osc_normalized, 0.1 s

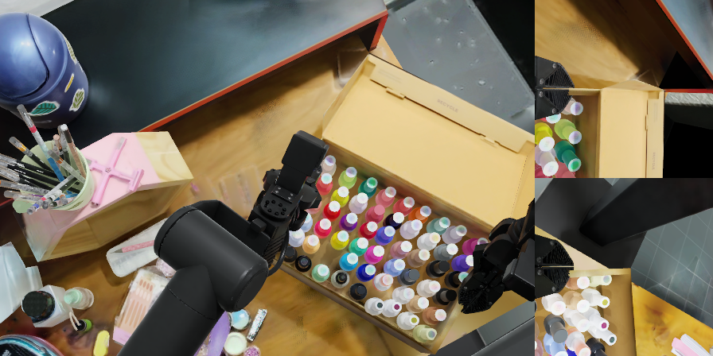R 138 -129 100, -34 51 -79, 84 54 -1, 2. L 426 -5 99, 39 -51 -76, -79 -61 0, 3. Camera 220 161 1203, 19 -9 -98, -42 -91 0

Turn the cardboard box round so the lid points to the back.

[0.010, -0.011, 0.000, -0.004, -0.007, 0.024, 1.00, -0.002, 0.017, 0.000, 0.008, -0.004, 0.024, 1.00]
